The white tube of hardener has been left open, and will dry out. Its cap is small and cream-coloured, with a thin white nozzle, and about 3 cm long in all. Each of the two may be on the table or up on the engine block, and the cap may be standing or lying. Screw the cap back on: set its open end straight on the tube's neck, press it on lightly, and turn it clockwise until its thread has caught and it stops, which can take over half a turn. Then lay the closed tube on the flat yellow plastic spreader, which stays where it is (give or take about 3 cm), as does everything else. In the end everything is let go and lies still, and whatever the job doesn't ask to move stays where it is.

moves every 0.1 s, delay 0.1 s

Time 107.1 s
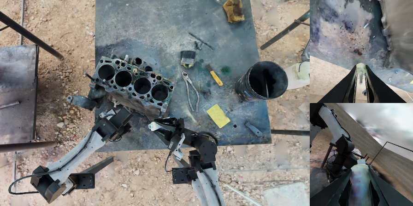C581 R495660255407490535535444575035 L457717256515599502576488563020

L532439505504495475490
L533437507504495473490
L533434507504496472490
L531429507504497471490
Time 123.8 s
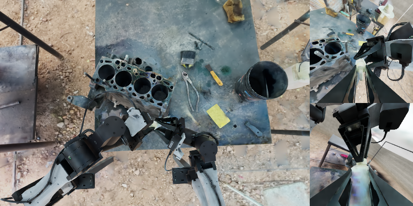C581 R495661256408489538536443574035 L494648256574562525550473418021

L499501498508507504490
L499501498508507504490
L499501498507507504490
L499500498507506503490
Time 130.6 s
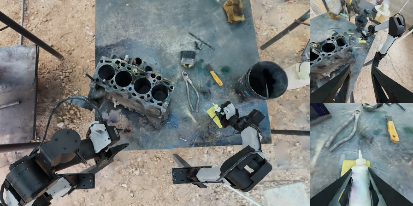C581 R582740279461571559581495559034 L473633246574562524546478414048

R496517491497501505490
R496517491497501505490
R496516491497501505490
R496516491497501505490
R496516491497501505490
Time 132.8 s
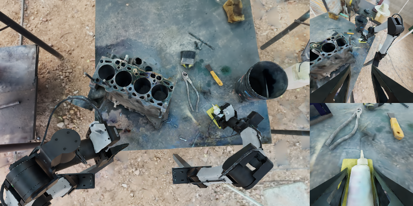C581 R581743277457569559581499559062 L473633246574562524546478414048

R503487503501500498506
R503480504
R505470505503500497500
R506460507504500496500
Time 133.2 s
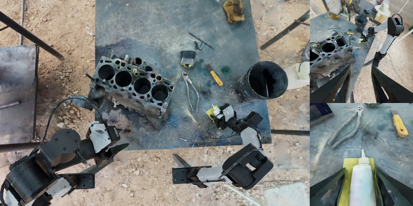C581 R579743275456570556581503559068 L473633246574562524546478414048

R509448511506500495500
R511441513508500494500
R510441513508500494500
R509443511508500494500
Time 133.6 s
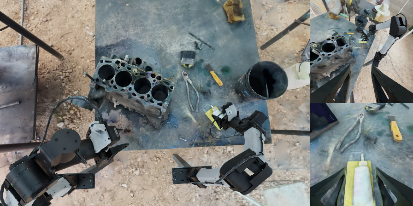C581 R580732275455571555581505559068 L473633246574562524546478414048

R508448510507500494500
R507452510507500495500
R507463509507500495500
R506471508507500495500
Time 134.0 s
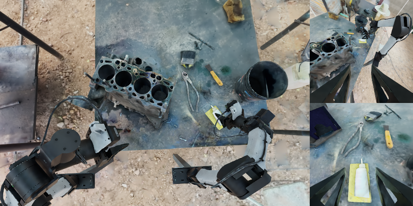C581 R581723276456571556581504559068 L473633246574562524546478414048

R504476507506500496500
R504477507506500496500
R504476507507500496500
R505476507507500495500
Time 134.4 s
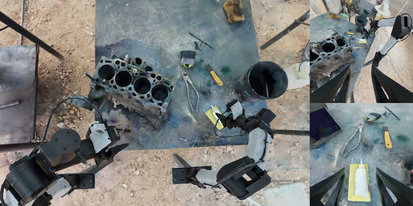C581 R581723276456571556581504559068 L473633246574562524546478414048

R503480506506500496500
R502487505504500498500
R500495502
R499499501
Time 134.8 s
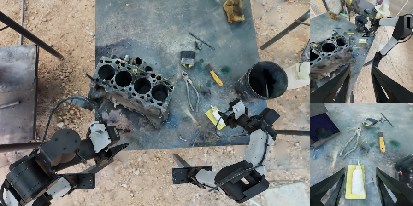C581 R582718278459570559581497559068 L473633246574562524546478414048

R499499501
hold
hold
hold
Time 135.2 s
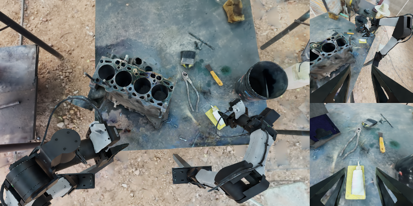C581 R582717278459569560581497559068 L473633246574562524546478414048

hold
hold
hold
hold
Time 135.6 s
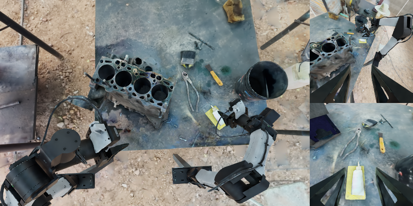C581 R582717278459569560581497559068 L473633246574562524546478414048

hold
hold
hold
hold
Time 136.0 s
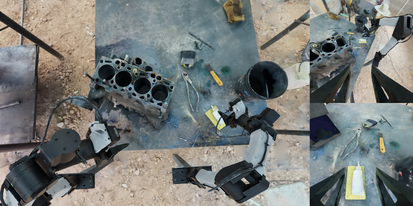C581 R582717278459569560581497559068 L473633246574562524546478414048

hold
hold
hold
hold
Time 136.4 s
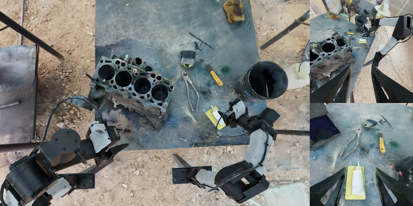C581 R582717278459569560581497559068 L473633246574562524546478414048

done
